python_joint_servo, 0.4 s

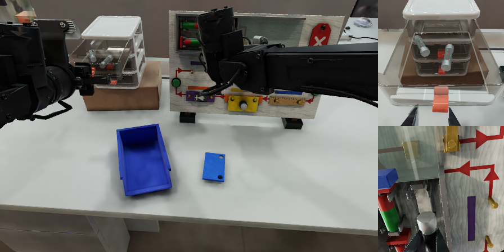R joints 40 117 97 1 39 101, 521 -14 237, 96 -1 -28, -28 -1 -96, 12. L joints -7 68 45 5 -9 -2, 402 278 229, 94 3 -34, 3 -100 -1, 27. Camera -30 33 483, 74 3 -67, 5 -100 1
right.servo_j([0.705, 2.048, 1.688, 0.024, 0.676, 1.760])
right.gripper.move(0.012)
left.servo_j([-0.118, 1.186, 0.790, 0.083, -0.148, -0.035])
left.gripper.move(0.027)

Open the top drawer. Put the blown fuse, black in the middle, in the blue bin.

right.servo_j([0.787, 1.978, 1.647, -0.150, 0.679, 1.822])
right.gripper.move(0.000)
left.servo_j([-0.121, 1.186, 1.042, -0.282, -0.130, -0.049])
